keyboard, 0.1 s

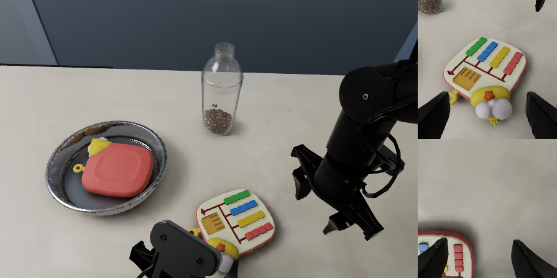R 197 415 231, -1 100 -2, 44 -1 -90, 60. L 20 417 158, 44 52 73, 85 0 -52, 72. Camera 509, 3 73 68, 100 -4 0

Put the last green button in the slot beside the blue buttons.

-
